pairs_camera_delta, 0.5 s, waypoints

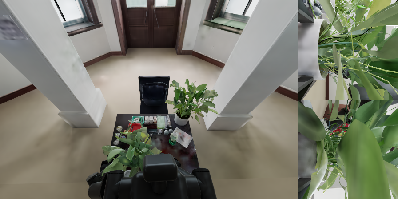R -53 511 1065, -98 -20 -7, 11 -76 64, 107. L -152 510 1070, 97 -15 -17, 0 77 -64, 107. Camera 1284, -3 -65 -76

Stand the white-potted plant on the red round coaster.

R: position x=+42 y=+5 z=-1 rotation rx=-1.1 ry=+7.0 rz=-5.6 | L: position x=-40 y=+2 z=+2 rotation rx=-0.3 ry=-6.6 rz=+5.6
